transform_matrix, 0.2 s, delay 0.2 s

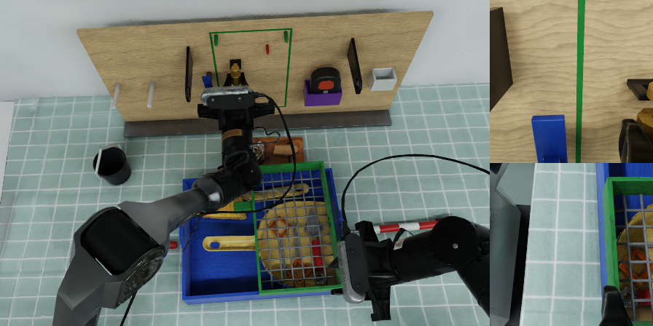R 148 -132 163, -2 56 -83, 100 5 1, 34. L 528 34 190, 100 3 -7, 3 -100 -1, 19. Camera 12 -9 858, 45 3 -89, 0 -100 -4
right matrix: -0.046 0.999 -0.018 0.148 0.826 0.048 0.562 -0.132 0.562 0.011 -0.827 0.163; gripper: 0.034
left matrix: 0.071 0.029 0.997 0.528 -0.003 -1.000 0.030 0.034 0.997 -0.005 -0.071 0.190; gripper: 0.019

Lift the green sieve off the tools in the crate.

right matrix: -0.046 0.999 -0.017 0.148 0.826 0.048 0.562 -0.132 0.562 0.012 -0.827 0.164
left matrix: 0.063 0.029 0.998 0.544 -0.004 -1.000 0.030 0.033 0.998 -0.006 -0.063 0.194; gripper: 0.000
